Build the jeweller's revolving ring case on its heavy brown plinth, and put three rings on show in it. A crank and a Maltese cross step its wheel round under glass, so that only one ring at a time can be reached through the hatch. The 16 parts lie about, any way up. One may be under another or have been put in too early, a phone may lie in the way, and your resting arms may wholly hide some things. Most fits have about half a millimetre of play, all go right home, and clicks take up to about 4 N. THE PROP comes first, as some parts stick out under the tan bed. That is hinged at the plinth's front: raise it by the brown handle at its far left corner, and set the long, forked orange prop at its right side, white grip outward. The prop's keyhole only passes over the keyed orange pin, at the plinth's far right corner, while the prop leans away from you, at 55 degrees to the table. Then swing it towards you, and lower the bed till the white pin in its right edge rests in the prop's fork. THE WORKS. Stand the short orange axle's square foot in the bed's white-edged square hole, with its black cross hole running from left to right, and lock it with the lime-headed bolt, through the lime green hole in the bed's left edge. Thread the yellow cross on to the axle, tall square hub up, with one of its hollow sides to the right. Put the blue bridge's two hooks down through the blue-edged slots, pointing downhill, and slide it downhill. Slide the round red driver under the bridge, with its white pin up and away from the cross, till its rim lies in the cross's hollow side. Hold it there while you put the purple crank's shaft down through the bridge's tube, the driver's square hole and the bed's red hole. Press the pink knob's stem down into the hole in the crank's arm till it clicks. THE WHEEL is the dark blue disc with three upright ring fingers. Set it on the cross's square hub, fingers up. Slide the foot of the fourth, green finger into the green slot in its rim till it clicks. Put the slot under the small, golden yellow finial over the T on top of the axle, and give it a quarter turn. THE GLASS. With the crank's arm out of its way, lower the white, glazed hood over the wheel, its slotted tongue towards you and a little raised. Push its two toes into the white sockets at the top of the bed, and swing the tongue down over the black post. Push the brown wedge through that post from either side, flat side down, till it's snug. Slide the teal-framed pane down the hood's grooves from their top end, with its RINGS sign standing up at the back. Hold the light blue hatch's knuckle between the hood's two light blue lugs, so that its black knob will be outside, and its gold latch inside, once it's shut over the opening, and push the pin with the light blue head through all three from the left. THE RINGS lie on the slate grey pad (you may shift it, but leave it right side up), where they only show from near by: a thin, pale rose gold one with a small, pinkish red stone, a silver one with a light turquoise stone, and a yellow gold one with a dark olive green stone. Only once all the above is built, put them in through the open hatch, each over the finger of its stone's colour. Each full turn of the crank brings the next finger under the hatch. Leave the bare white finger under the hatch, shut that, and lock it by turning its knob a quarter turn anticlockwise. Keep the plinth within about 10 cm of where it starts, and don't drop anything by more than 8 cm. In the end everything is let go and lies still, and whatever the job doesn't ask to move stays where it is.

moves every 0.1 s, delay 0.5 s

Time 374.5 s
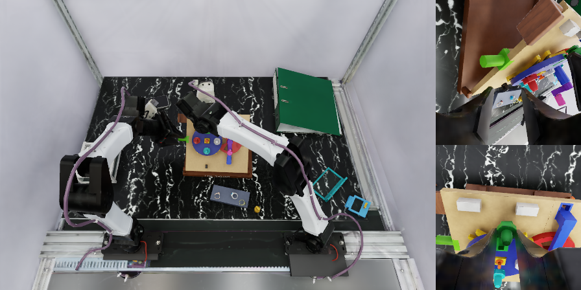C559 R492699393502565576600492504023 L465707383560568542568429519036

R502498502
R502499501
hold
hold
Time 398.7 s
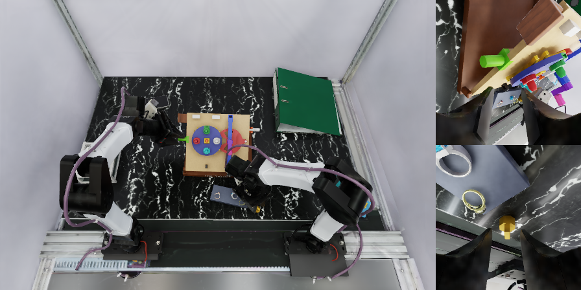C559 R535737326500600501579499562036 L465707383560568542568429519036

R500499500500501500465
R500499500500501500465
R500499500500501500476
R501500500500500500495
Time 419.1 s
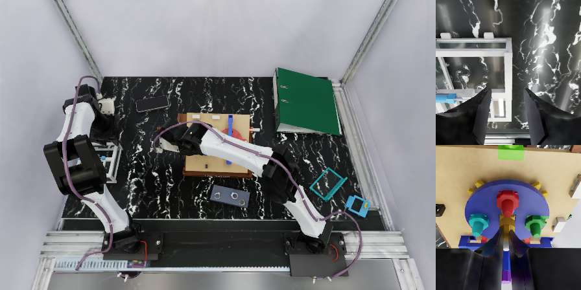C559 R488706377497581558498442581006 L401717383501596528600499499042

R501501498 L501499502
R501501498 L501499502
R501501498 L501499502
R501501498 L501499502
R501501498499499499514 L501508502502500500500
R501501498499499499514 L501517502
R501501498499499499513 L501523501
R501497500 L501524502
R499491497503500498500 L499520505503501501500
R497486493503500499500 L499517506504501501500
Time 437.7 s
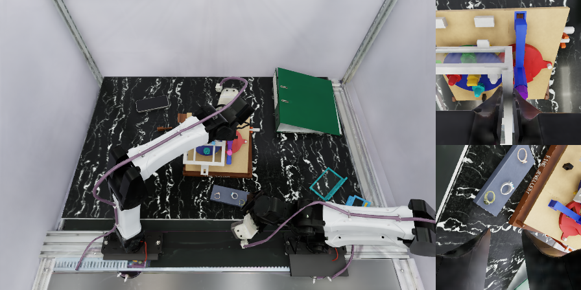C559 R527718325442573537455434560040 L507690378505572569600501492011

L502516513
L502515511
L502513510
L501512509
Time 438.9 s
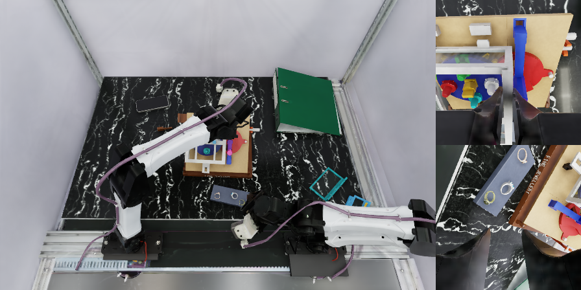C559 R527718325442573537455434560040 L508694381506572569600500491011

hold
hold
hold
hold
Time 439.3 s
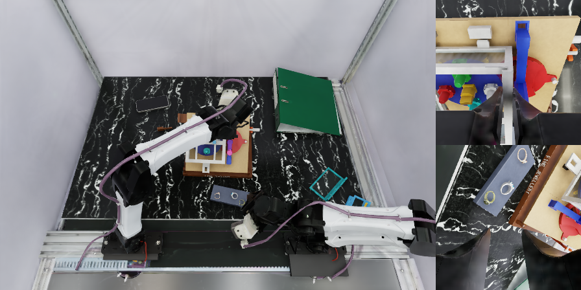C559 R527718325442573537455434560040 L508697383505572569600501492011

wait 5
L499500500
hold
L499501501
hold
L499501501
L499502502
L499502502
L499503503
L499503503
L499503502
L499503502
L500503502
L500503502
L500502503
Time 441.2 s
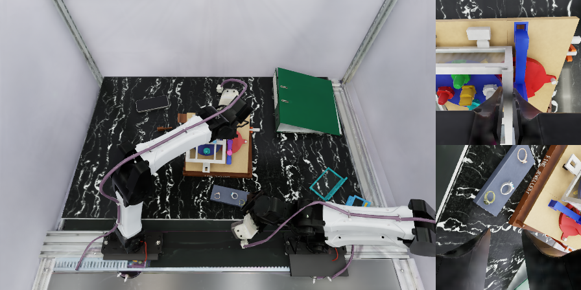C559 R527718325442573537455434560040 L508697383505572569600501492011

L500502503
L500501503
L500501504
L500500504
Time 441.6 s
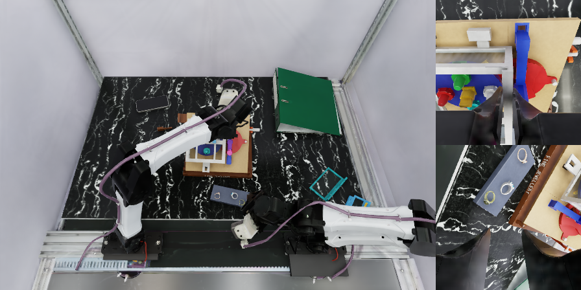C559 R527718325442573537455434560040 L508697384505572569600501492011

L501500504
L501499504
L502499505
L502498506
L502498506
L502497507
L502496508
L502496509
L502495509
L502494510
L502494510502499499490
L502494510
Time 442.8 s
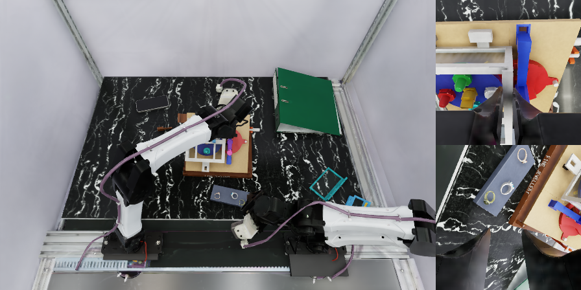C559 R527718325442573537455434560040 L507698384505572569600501492011

L502495509503499499490
L502495509503499499490
L502495509502499499490
L502495509502499499490
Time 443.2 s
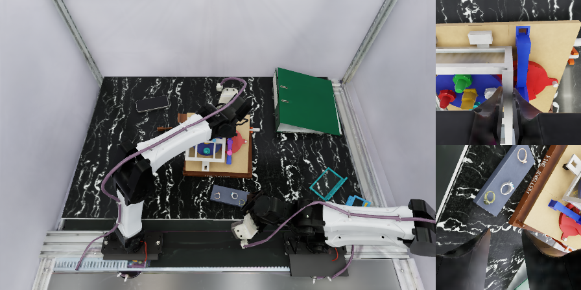C559 R527718325442573537455434560040 L507697385505573569600501492011

L502495509502499499490
L502495509503499498490
L502495509503499498490
L502495508503499498490
L502495508503499498490
L502497505503499499490
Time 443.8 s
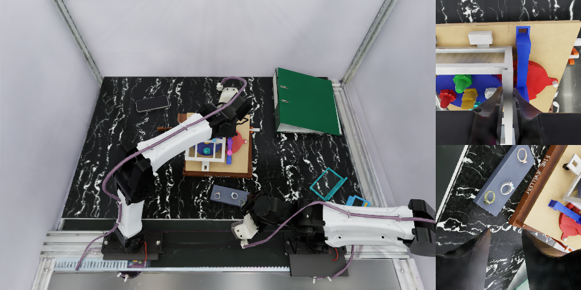C559 R527718325442573537455434560040 L507697385504573568600502492011

L502498505
L502498505
L502498505
L502498505
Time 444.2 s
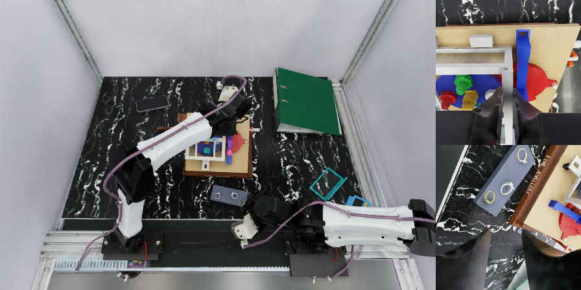C559 R527718325442573537455434560040 L507696386505573568600501492011

L502498505
L502498505
L502498505
L502498505
L502498505
L502498504503499499490
L502499504503499499490
L502499503504499499490
L502500503504500499490
L502500502504500499490
L502501502505500499490
L502501501505500499490
L502501501505500499490
L502502501506500499490
L502502500506500499490
L503503500508500499490
L503504500509500498490
L503505500510501498490
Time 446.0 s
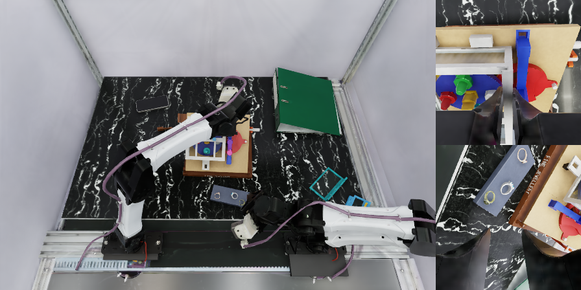C559 R527718325442573537455434560040 L508697386504572569600501492011

L502505499510501498490
L502505499508500499490
L502505499505500500490
L502505499503500500490
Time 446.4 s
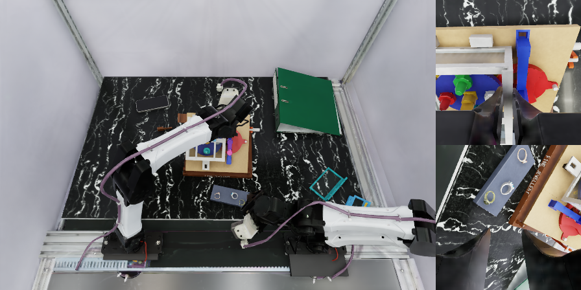C559 R527718325442573537455434560040 L508697385504569572600502492011

L502506498
L502506498
L502506498
L502506498
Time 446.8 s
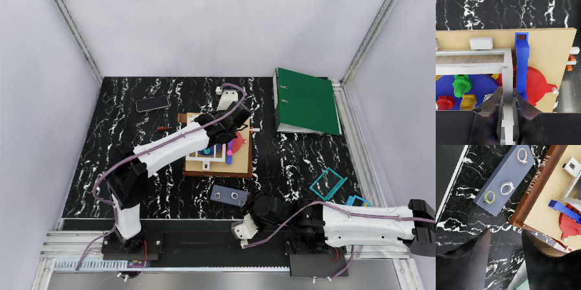C559 R527718325442573537455434560040 L508697385506564577600501492011

L502506498
L502506498
L502506498
L502506498
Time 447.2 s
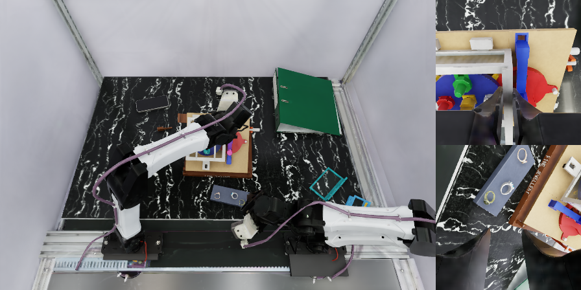C559 R527718325442573537455434560040 L508697385505563577600501492011

L502506498
L502506498
L502504499
L502503499500501499490
L501502499
L501501500
hold
L501501499501501499490
L501502499503501499490
L501503499505501498490
L502505499508501498490
L502506499509501499490
L501506499507500499490
L501506499504500500490
L501506498
L501506498
L501506498
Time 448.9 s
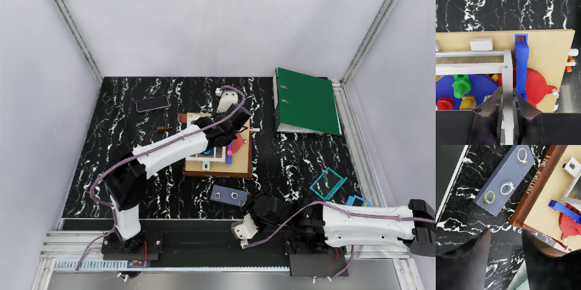C559 R527718325442573537455434560040 L508697385506560580600501491011

L501506498
L501507498
L501506498
L501506498
